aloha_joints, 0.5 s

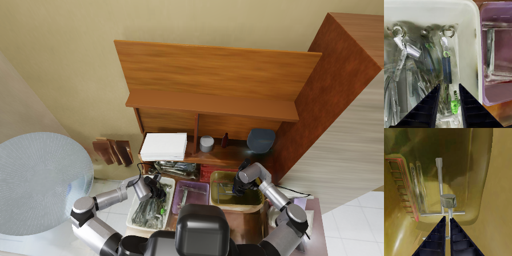R joints -59 -63 51 -88 -83 79 35, 410 -246 119, 1 9 -100, -100 -1 -2, 9. L joints -53 76 -63 -115 73 54 42, 355 204 94, 22 -25 -94, -15 -96 22, 32. Camera -45 6 1303, 62 3 -78, 6 -100 2
[-0.922, 1.329, -1.095, -2.009, 1.278, 0.951, 0.733, 0.31, -1.038, -1.095, 0.890, -1.529, -1.457, 1.381, 0.608, 0.08]

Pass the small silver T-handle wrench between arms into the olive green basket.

[-0.923, 1.329, -1.095, -2.009, 1.278, 0.954, 0.734, 0.31, -0.934, -0.972, 0.892, -1.397, -1.347, 1.290, 0.536, 0.00]
